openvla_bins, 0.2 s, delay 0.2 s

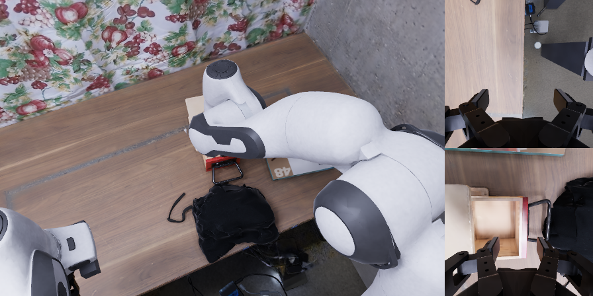R -4 -10 1036, -1 50 87, 27 84 -48, 51. L -292 264 688, -1 50 87, 41 79 -45, 85. Camera 1043, 0 -49 -87

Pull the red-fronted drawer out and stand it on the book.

130 136 138 128 128 128 152 128 128 128 128 128 128 255
